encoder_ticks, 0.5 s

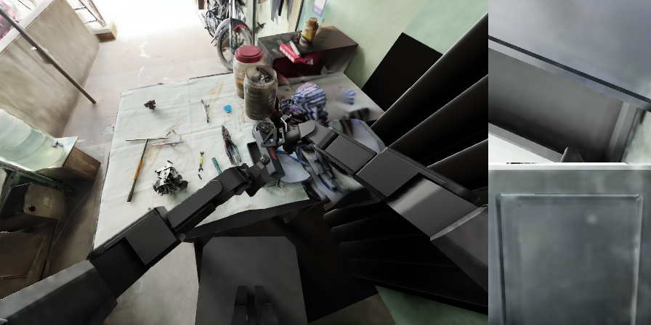R joints -36 27 53 -69 -96 -1 55, 581 -76 67, 7 78 -63, 17 -63 -76, 76. L joints 14 -16 -51 94 21 -3 -51, 460 -30 32, 38 -51 -77, -80 -60 0, 0. Torso joints 13. Base. Camera 220 25 577, 50 0 -87, -1 -100 -1
1640,2357,2646,1260,956,2034,2676,76,2207,1863,1464,3122,2288,2013,1463,0,13,0,0,2048

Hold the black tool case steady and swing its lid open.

1647,2371,2630,1257,951,2035,2688,91,2216,1863,1462,3107,2289,2008,1455,0,13,0,0,2048
